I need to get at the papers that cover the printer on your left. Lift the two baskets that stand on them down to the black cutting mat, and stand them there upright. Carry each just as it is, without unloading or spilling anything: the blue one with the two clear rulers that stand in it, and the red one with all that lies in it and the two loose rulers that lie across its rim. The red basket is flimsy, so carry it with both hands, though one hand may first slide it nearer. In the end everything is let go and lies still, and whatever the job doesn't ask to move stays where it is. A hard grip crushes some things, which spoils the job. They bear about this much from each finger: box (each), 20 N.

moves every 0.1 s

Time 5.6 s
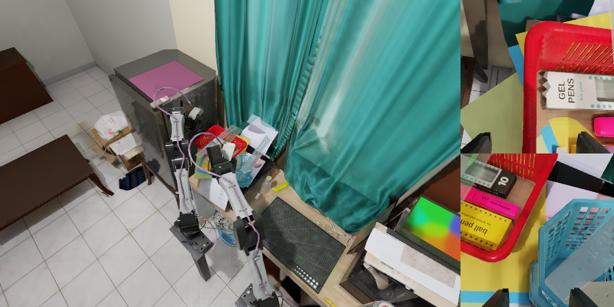C552 R503727418526563573596493471030 L463740489556571543575478438042

R501506509
R502505506
R502502506
R502500506
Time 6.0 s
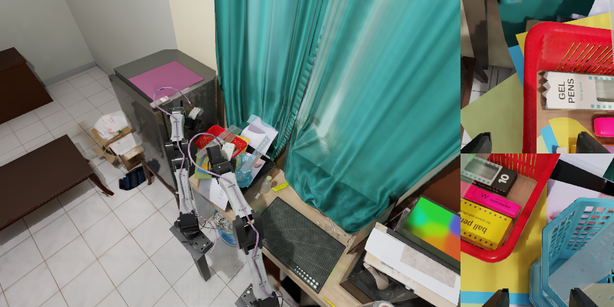C552 R502729419526563573596492472030 L463740489556571543575478438042

R503499505
R503500504
R503501504
R503501504
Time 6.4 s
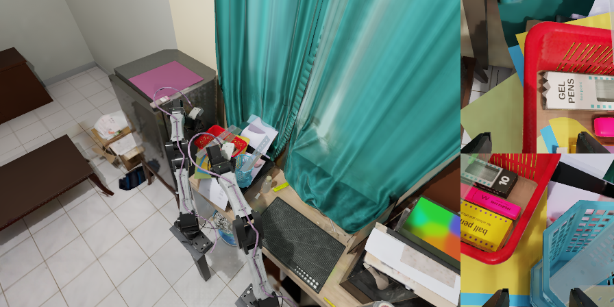C552 R502728419527563573596492472030 L463740489556571543575478438042

R503501504
R502499503
R502497502
R501496501
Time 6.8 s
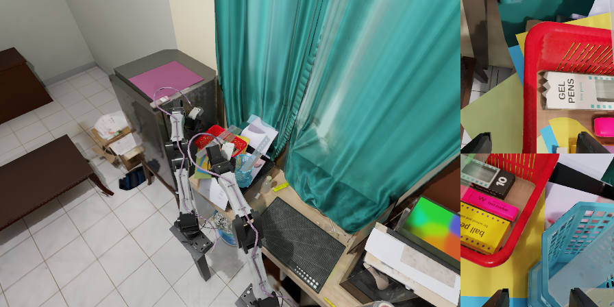C552 R503729420528563573595491472030 L463740489556571543575478438042

R501498501
hold
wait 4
R500502502 L501504500
R501504504 L502507501
